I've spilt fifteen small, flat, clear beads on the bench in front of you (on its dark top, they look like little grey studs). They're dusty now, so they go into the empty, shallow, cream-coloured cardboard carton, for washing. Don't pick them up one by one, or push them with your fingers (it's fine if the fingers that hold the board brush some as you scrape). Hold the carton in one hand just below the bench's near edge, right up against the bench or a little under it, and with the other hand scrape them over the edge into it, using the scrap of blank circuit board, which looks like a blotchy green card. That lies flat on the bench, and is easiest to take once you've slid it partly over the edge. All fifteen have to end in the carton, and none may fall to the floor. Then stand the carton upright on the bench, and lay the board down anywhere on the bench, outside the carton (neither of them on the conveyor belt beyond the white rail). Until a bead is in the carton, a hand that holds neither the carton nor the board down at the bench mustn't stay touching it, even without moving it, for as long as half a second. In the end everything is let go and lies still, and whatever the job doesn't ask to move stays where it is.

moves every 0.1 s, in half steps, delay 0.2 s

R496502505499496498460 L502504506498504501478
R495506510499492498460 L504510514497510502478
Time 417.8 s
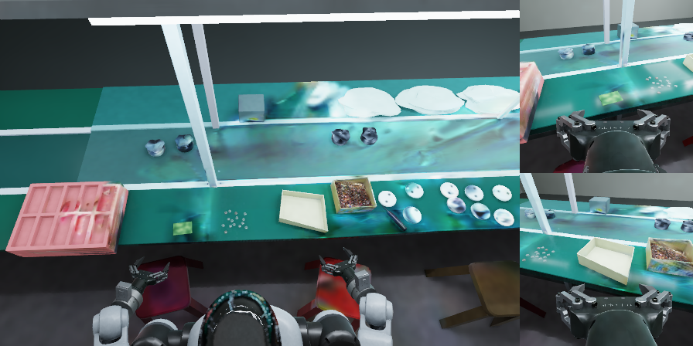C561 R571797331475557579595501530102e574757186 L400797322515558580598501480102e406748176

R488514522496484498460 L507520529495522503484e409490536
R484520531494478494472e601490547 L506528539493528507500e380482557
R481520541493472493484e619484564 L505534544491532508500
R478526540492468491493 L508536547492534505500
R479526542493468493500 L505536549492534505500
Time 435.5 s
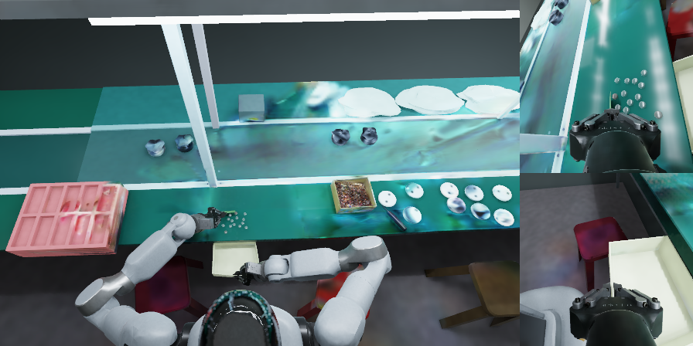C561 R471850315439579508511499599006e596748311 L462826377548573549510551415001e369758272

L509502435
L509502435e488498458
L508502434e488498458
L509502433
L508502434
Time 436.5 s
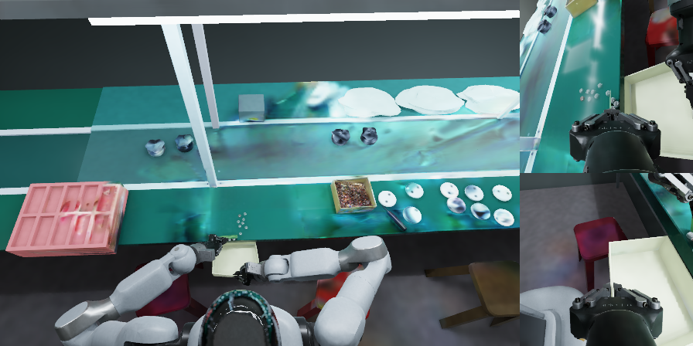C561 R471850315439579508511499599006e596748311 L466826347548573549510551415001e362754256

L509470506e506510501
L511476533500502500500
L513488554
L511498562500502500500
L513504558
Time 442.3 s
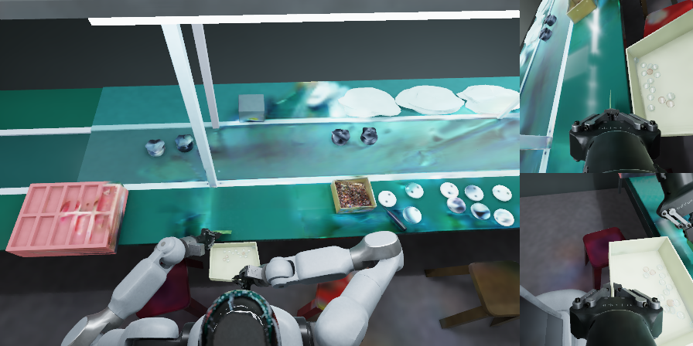C561 R471822306439579507511500599006e602735312 L457821355552571547504553415001e367761246

R504478554 L438506525
R504496559 L438504525503500501500
R505506568 L438504525
R503504572e488462519 L438504525502498503500
R503502572e485458521 L438504525
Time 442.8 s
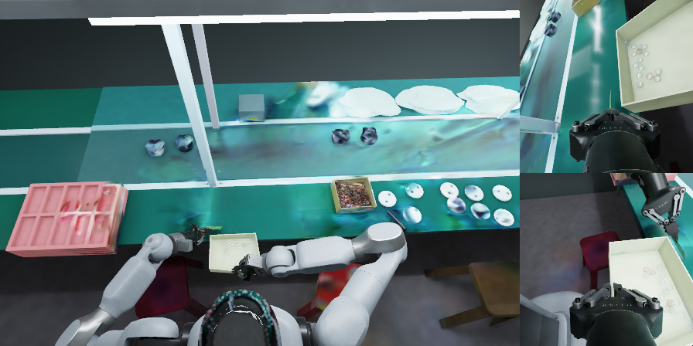C561 R471818317439579506511500599006e601726317 L444822360552570549504555417001e364758245

R508506568 L441502526503500501500
R507506567 L439504527
R507506571 L439504527
R505504571 L455512519503498501500
R503504572 L469520515
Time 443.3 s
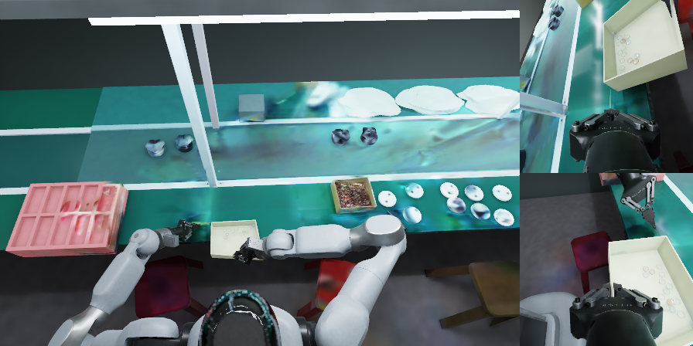C561 R472819333439579506511500599006e598720321 L430823367552569550503557418001e362755245

R503504572e484482515 L486524504
R505502571e484482515 L494520502
R506504569 L498510501500500500533
R505506568 L499504498500500500533
R505506568 L500502496500500500525
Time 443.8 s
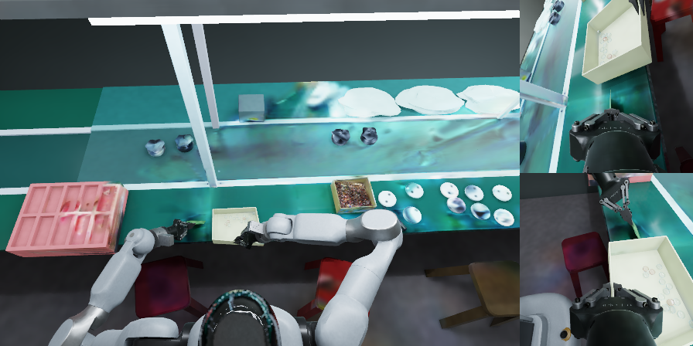C561 R472820349439579507511500599006e594717324 L427827367551569551503557418016e362754245

R504504569 L501502490500500500508
R504504566 L500500474
R504506559 L499498461
R504516540 L499492453e488474463
R502524522 L500484455e485468462
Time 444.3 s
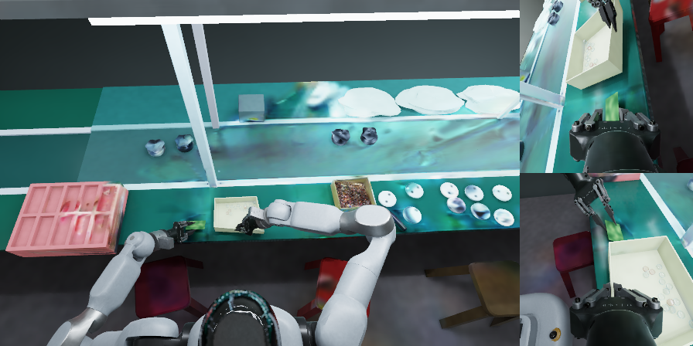C561 R473821362439579507511500599006e591717326 L427828362551569551504557418033e361751242

R502524506 L492462462
R503520501 L484446467
R501512502500500500525 L479434475
R504508502500500500525e504512495 L481434477
R504504502500500500520e505510497 L489458486
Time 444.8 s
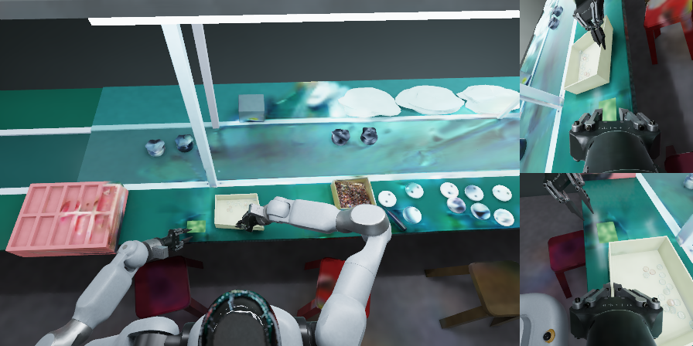C561 R473825365438578507511499599009e589719327 L424818353551569551504557418033e356740234

R508492502498502501515 L495472492
R514482500500502500511 L495474489
R525462498500502500507 L494478494
R529448498 L499492498
R522460500
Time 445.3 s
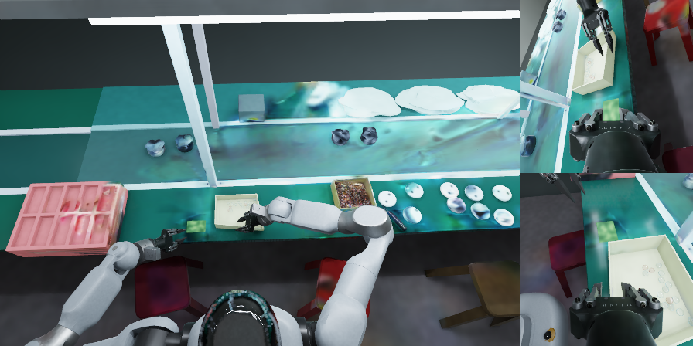C561 R475822364438578507511500599039e591718325 L421809350551569551504557418033e353732231

R516466499
R518468495
R520468502
R516474499
R513478499
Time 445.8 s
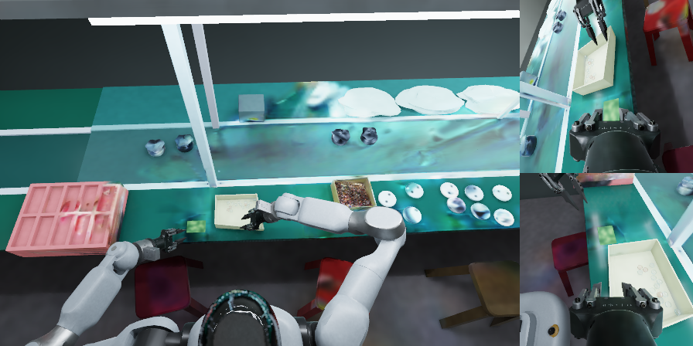C561 R480813364438578508512499599039e597713322 L421810350551569551504557418033e353732230

R512482500
R507486500
R507488500
R507488500
R508488502
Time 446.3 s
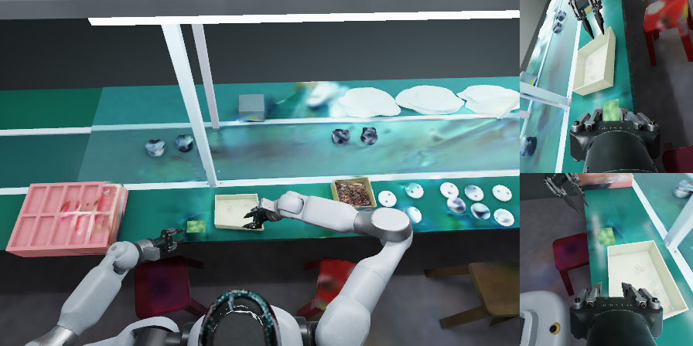C561 R482809363438578508512499599039e600710320 L422809350551569551503557418033e353732230

R507488500
R504492500e500482500
R504496500e497486502
hold
hold
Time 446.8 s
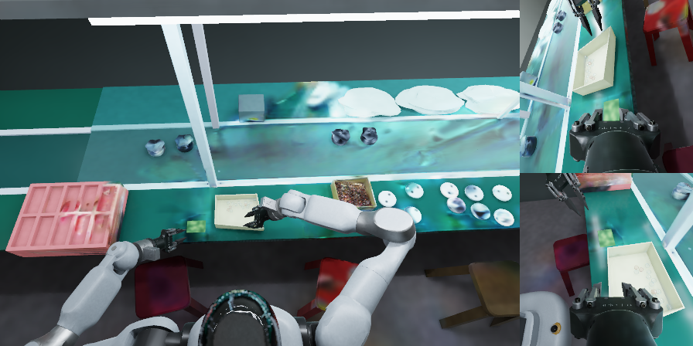C561 R484807364438578508512499599039e601708320 L421809350551569551503557418033e353732230

hold
hold
hold
hold
hold
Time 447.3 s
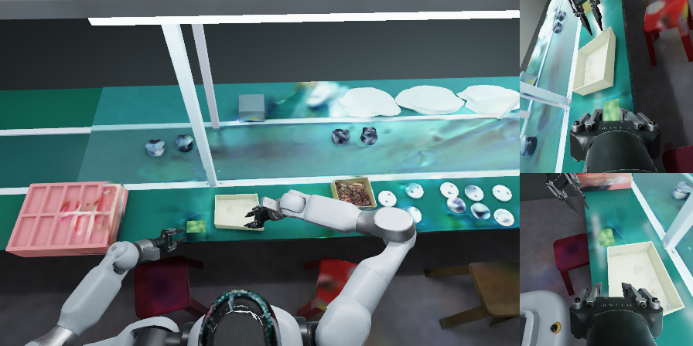C561 R484807363438578508512499599039e600707320 L421809350551569551503557418033e353732230

hold
hold
hold
hold
hold
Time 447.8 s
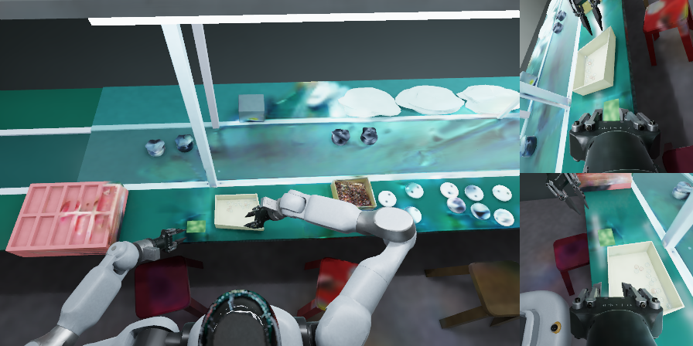C561 R484807363438578508512500599039e600707320 L421809350551569551503557418033e353732230

hold
hold
hold
hold
hold
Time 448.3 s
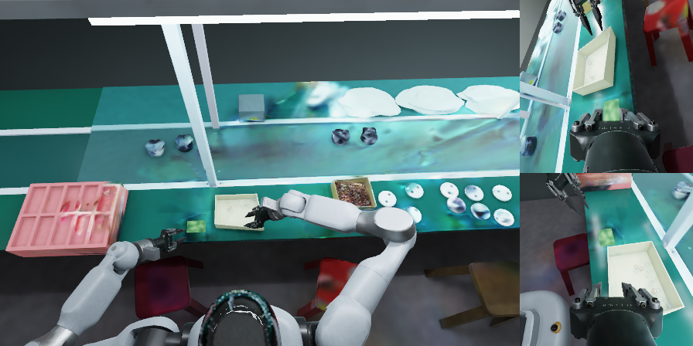C561 R484807363438578508512500599039e601707320 L421809350551569551503557418033e353732230

done
